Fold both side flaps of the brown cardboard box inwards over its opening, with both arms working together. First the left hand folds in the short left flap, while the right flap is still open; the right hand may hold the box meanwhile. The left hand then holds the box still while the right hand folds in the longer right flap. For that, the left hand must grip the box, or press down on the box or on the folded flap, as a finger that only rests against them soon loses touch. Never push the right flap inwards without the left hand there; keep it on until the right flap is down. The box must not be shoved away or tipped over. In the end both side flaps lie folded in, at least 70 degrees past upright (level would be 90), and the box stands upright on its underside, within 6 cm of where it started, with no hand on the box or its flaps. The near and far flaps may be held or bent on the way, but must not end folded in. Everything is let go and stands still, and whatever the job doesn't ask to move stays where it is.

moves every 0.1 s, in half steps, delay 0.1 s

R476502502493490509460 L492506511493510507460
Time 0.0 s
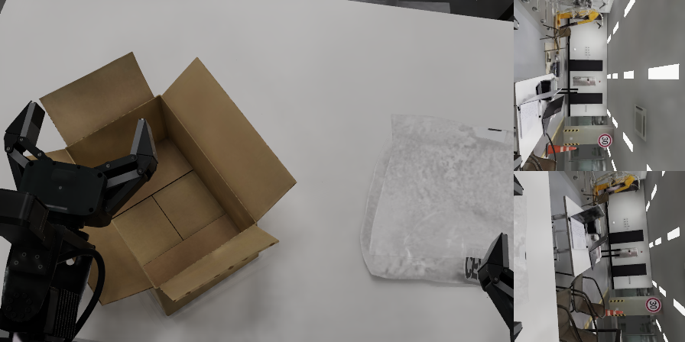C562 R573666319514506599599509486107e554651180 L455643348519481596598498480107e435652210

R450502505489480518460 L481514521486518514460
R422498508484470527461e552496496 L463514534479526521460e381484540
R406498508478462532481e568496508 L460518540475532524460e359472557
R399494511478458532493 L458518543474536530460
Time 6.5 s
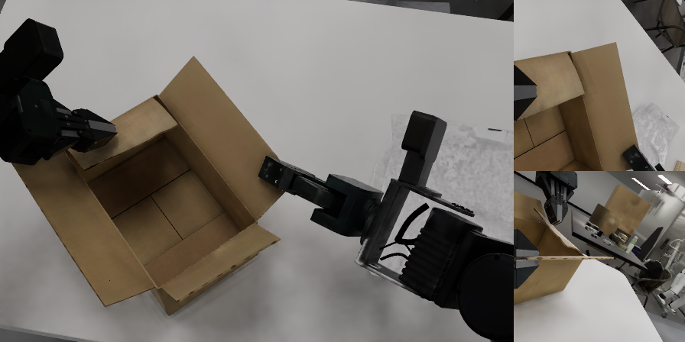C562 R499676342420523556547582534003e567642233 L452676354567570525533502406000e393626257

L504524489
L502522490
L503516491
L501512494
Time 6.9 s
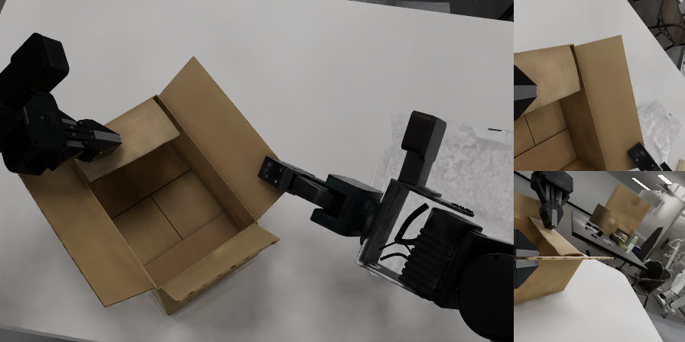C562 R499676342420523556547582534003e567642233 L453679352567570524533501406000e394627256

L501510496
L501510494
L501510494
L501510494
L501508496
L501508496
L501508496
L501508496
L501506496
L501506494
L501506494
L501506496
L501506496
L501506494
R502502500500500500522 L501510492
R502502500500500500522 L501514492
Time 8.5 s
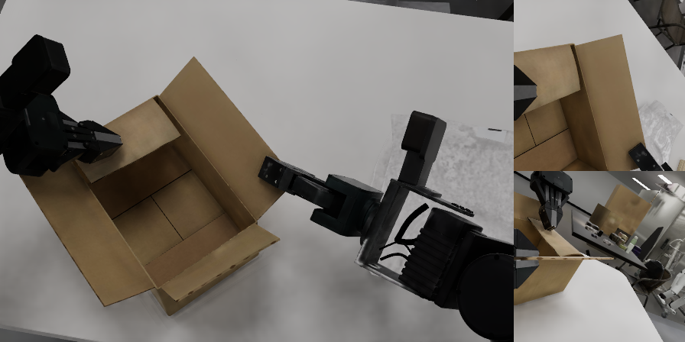C562 R499677342420524556548581533007e568643232 L453679352567570525533502406000e394627256

R522498474500500500517 L501512492
R539488452502500500505e555508449 L501512492
R554494425505502491500e573510420 L501512492
R549496410508502483500 L501512492
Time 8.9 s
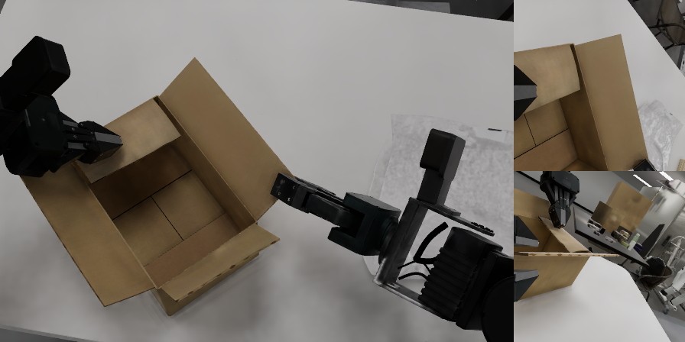C562 R505677335421526556550580533024e573644226 L453679352567570525533502406000e394627256

R515494399507502479476 L501512492
R489492399508504474476 L501512492
R444486411510504474486 L501512492
R416486424508504474500 L501512492
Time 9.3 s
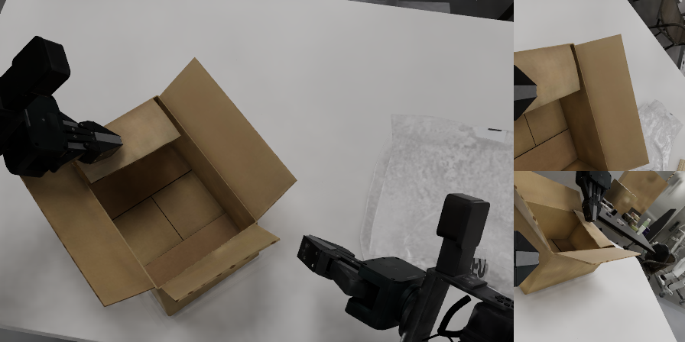C562 R507679314432540561568565534000e581646208 L453679352567570525533502406000e394627256

R402476452509502478500 L501512492
R406472480509500478500 L501512492
R431464510509502476500 L501512492
R452454531508502474500 L501512492
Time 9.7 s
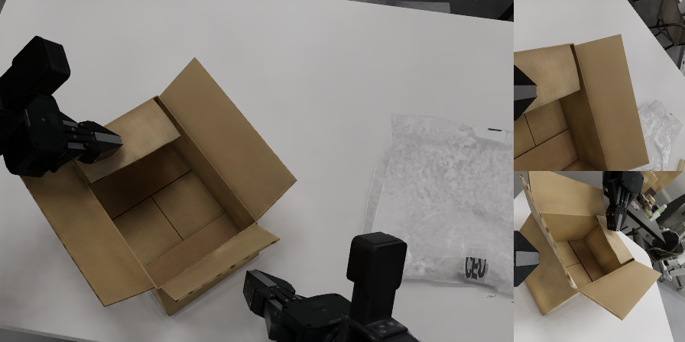C562 R492677308441549564579551534000e575649205 L453679352567570525533502406000e394627256

R462456546510502474500 L501512492
R459462551510502474500 L501512492
R457476549510502474500 L501512492
R457480549510502474500e467480580 L501512492
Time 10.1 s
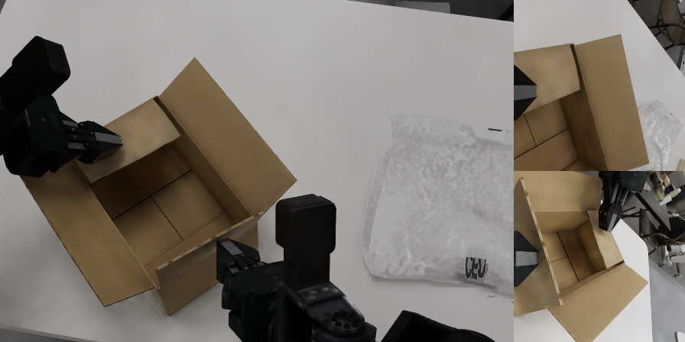C562 R485672316454557568589531534000e566649217 L453679352567570525533502406000e394627256

R460498546508504473500e473476579 L501512492
R462510546510502472500 L501512492
R467522535509502476500 L501512492
R474528526505502481500 L501512492
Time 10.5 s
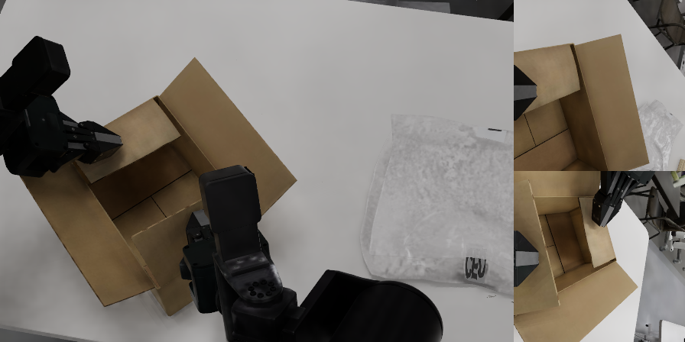C562 R479674325469561573594510532000e559645230 L453679352567570525533502406000e394627256

R482524515504502487500e491482536 L501512492
R487516510503500491500e503482532 L501512492
R495512509503498493500 L501512492
R497508505 L501512492
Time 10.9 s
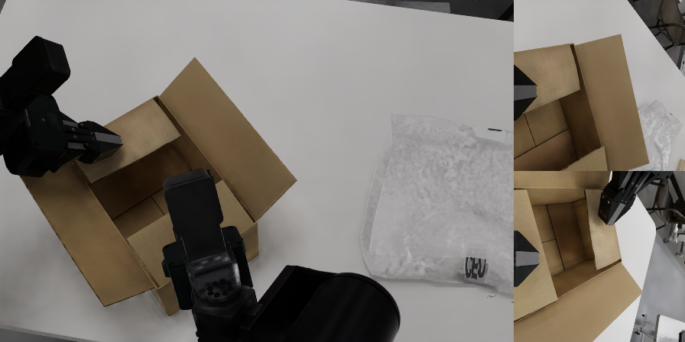C562 R476680327475562575595500531000e557643235 L453679352567570525533502406000e394627256

R496502503 L501512492
Re505494509 L501512492
Re507494509 L501512492
L501512492
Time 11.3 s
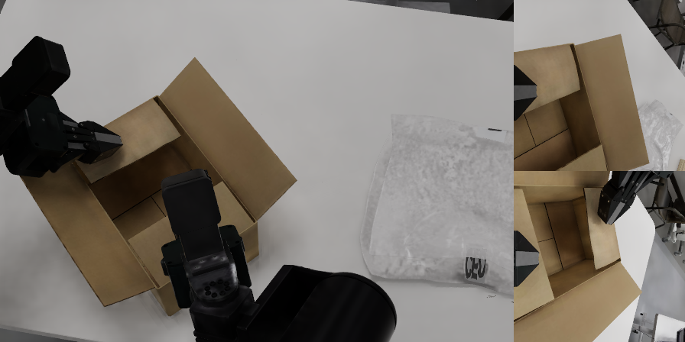C562 R476680328476561575595500531000e557642236 L453680352567570525533502406000e394627256

L501512492
L501512492
L501512492
L501512492
L501512492
L501512492
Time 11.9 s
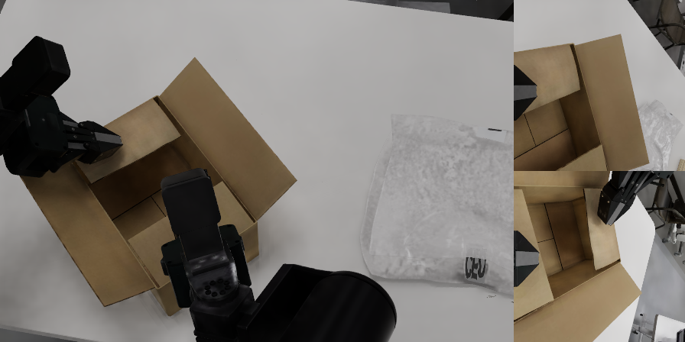C562 R476680328475561575595500531000e557642237 L453680352567570525533502406000e394627256

L501512492
L501512492
L501512492
R497482505 L500494500
R493464509 L501476508
R498426498509500503540 L491436507501500494540
R504394487517502508540e535492507 L481396511508500485540
R518392457524500509540e560500485 L455386513511500478540
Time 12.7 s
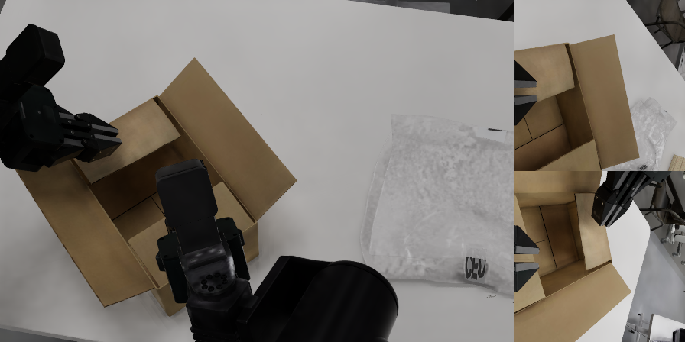C562 R476672327475560576595500531018e559642237 L452673352569568523532499405018e393626256

R527396437530498510540 L441394511512500474540
R522422434526498510540 L439418511511498476540
R518444443522500509540 L445440510509496480540
R509468466513500504538 L469468507506498489539
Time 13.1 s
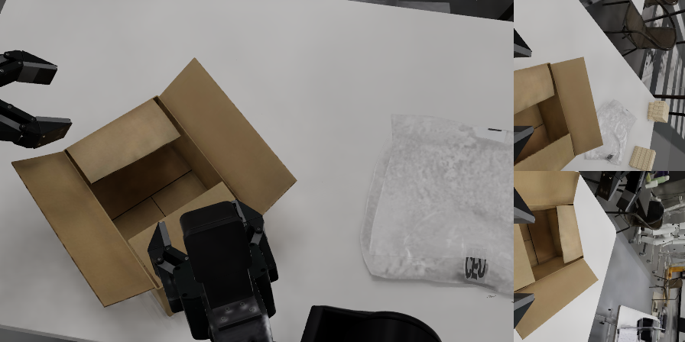C562 R481655316472544585595499531075e570642231 L443655353580554527532500405074e388622253

R500486486505500503525 L487484506504498497526
R498490500502500502512 L498490502502500500513
R498490500 L500490502
R498492500 L499490504
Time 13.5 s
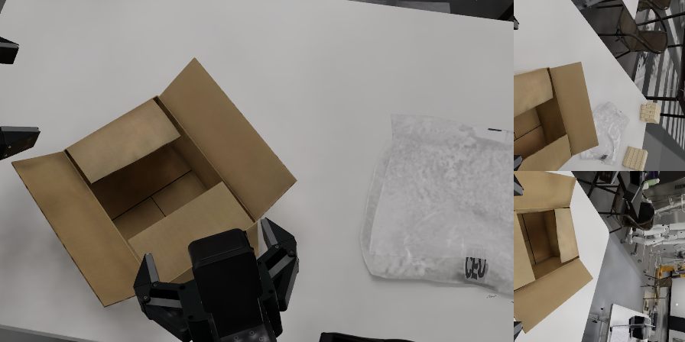C562 R482654313472541587595500531107e573643229 L440653353581552528533500405107e387622251

R498490500 L499488504
R500492502 L499490504
R500494502 L500494502
hold
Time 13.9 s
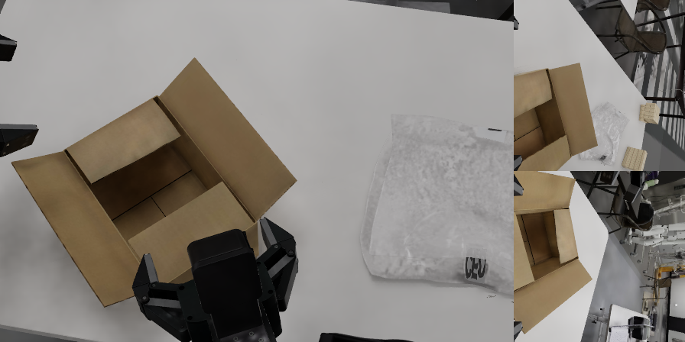C562 R482653313471541587595500531107e573643229 L440652354581552528533500405107e387622252

hold
hold
hold
hold
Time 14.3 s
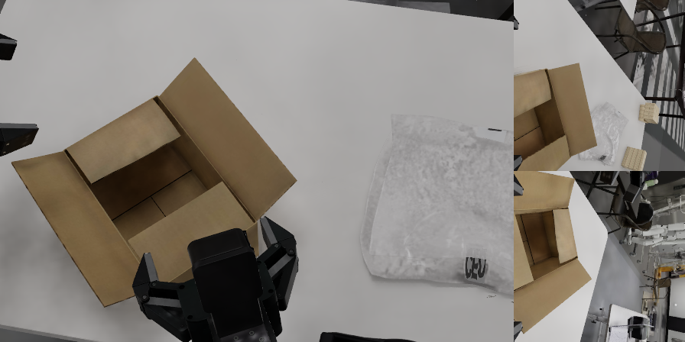C562 R482653313471541587595500531107e573643229 L440652354581552528533500405107e387622252

hold
hold
hold
hold
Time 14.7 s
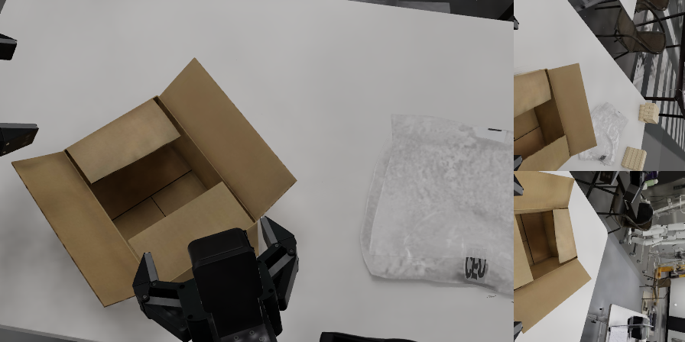C562 R482653313472541587595500531107e573643229 L440652354581551528533500405107e387622252

hold
hold
hold
hold
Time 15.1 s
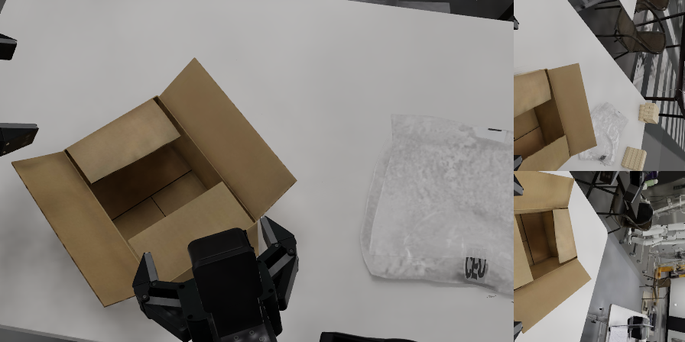C562 R482653313471541587595500531107e573643229 L440652354581551528533500405107e387622252

done
